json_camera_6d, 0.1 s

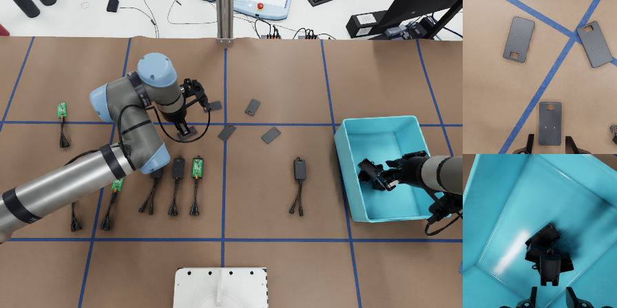R 444 42 709, -3 -1 100, -79 61 -2, 41. L -168 -85 828, -1 34 94, 50 81 -29, 44. Camera 796, 1 -34 -94
{"right": {"position": [0.444, 0.042, 0.709], "rotation": [0.610, 0.792, 0.032, -0.791, 0.611, -0.019], "gripper": 0.041}, "left": {"position": [-0.168, -0.085, 0.828], "rotation": [0.864, -0.471, 0.178, 0.503, 0.814, -0.291], "gripper": 0.044}}

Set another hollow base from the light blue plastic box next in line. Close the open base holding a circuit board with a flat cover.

{"right": {"position": [0.457, 0.063, 0.746], "rotation": [0.611, 0.791, 0.018, -0.791, 0.611, -0.027], "gripper": 0.049}, "left": {"position": [-0.160, -0.077, 0.855], "rotation": [0.865, -0.469, 0.180, 0.502, 0.814, -0.291], "gripper": 0.044}}
